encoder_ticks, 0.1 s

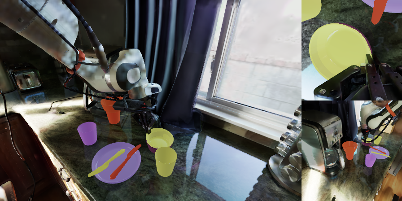R joints -1 16 0 -117 -20 136 5, 602 -57 65, 4 -24 -97, -12 96 -24, 5. Camera 217 -400 493, 67 58 -47, 66 -75 2
2034,2235,2046,712,1819,3596,2108,5

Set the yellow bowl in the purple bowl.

2034,2228,2048,717,1824,3582,2104,46
